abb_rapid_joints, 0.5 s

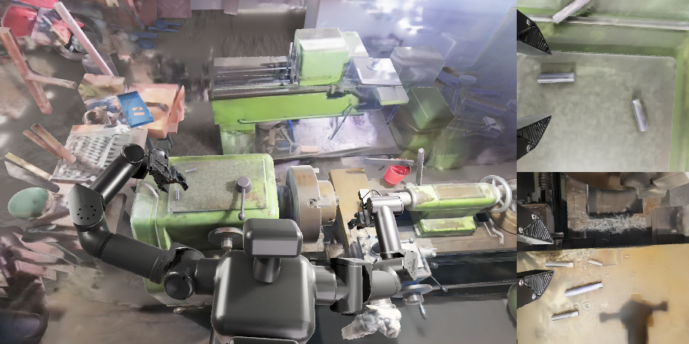R joints -26 -48 14 -84 -44 88 8, 420 -450 -186, 13 3 -99, 9 -100 -2, 31. L joints 37 108 37 -93 161 61 55, 417 401 69, 13 -4 -99, 18 -98 7, 70. Camera -200 23 1154, 56 2 -83, 7 -100 2
T_ROB_R: MoveAbsJ [-26.1,-47.9,14.0,-84.4,-43.5,87.9,8.4], vmax, fine, tool0;
T_ROB_R: g_MoveTo 31.1;
T_ROB_L: MoveAbsJ [36.6,108.1,37.2,-93.3,161.4,60.7,55.3], vmax, fine, tool0;
T_ROB_L: g_MoveTo 69.8;

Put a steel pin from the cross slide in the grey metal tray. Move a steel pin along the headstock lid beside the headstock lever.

T_ROB_R: MoveAbsJ [-40.7,-46.1,33.3,-66.5,-42.9,82.7,12.8], vmax, fine, tool0;
T_ROB_R: g_MoveTo 29.9;
T_ROB_L: MoveAbsJ [41.2,116.3,35.1,-85.2,167.2,62.1,55.6], vmax, fine, tool0;
T_ROB_L: g_MoveTo 30.0;
